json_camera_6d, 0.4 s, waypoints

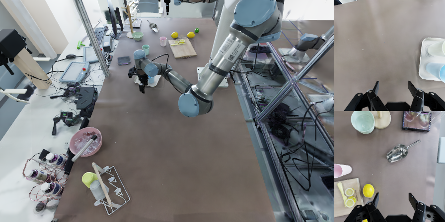R 7 -1125 1786, 2 53 85, -4 -85 53, 88. L -172 -173 1227, 0 59 80, 20 -79 58, 87. Camera 1028, 0 -58 -82
{"right": {"position": [0.007, -1.125, 1.786], "rotation": [-0.999, 0.043, -0.001, -0.037, -0.849, 0.527], "gripper": 0.088}, "left": {"position": [-0.172, -0.173, 1.227], "rotation": [-0.980, -0.159, 0.120, 0.200, -0.788, 0.582], "gripper": 0.087}}

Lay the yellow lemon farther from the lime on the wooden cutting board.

{"right": {"position": [0.007, -1.125, 1.786], "rotation": [-0.999, 0.043, -0.001, -0.037, -0.849, 0.527], "gripper": 0.088}, "left": {"position": [-0.151, -0.001, 1.092], "rotation": [-0.979, -0.162, 0.120, 0.202, -0.789, 0.581], "gripper": 0.088}}
